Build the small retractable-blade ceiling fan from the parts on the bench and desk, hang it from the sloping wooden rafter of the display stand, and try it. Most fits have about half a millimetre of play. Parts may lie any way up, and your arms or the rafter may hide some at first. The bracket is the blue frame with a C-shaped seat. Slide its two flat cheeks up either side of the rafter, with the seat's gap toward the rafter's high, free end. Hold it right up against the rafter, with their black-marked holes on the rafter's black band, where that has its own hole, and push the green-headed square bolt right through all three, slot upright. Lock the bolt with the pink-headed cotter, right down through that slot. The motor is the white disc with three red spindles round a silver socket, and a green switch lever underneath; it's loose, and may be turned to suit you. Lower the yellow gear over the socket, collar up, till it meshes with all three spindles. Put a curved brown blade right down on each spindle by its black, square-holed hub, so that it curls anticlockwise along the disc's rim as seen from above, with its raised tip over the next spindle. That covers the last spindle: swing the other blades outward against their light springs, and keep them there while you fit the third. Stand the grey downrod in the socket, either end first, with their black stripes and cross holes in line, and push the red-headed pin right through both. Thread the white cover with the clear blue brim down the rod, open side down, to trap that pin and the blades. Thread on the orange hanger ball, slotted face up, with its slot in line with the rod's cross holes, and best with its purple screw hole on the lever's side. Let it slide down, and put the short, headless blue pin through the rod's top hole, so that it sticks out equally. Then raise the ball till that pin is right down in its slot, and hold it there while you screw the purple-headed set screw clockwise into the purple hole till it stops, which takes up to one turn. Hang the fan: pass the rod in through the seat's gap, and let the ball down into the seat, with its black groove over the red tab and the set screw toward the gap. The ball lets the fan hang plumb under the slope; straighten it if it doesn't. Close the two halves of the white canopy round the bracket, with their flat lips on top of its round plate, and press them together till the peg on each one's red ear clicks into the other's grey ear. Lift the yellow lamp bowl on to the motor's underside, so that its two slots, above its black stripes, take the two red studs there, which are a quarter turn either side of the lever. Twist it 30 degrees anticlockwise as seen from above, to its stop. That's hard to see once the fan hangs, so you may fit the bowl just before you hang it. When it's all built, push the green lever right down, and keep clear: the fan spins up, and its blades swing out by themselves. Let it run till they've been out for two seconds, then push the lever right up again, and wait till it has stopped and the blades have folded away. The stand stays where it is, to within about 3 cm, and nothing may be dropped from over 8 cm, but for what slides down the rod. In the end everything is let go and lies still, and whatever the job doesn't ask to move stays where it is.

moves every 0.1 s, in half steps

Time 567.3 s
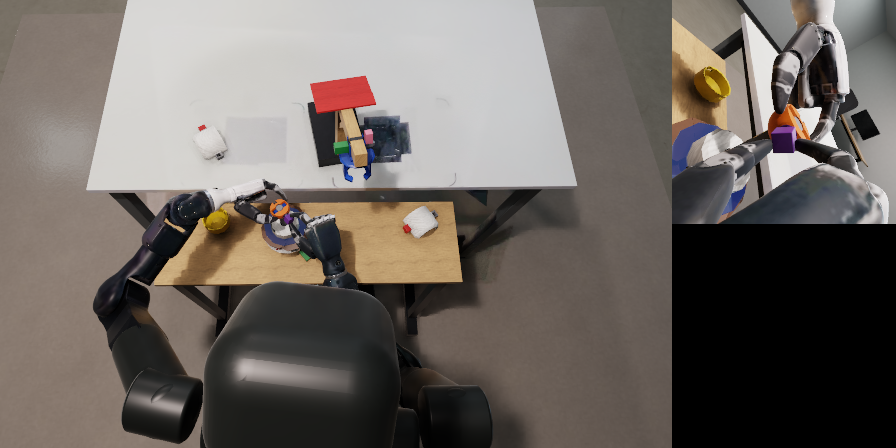C568 R472748355423518561520416550016e536760267 L466746361580552471535497594046e389730300

L504500496
L502500496
L502500496
L502500496
L502500496
L504500496
L504500496
L502500496
L502500496
R498500500498500502490 L502500496
R498498502494500504490 L502500496
R498498500492500506490 L502500496
R500500500492500508490 L502500496
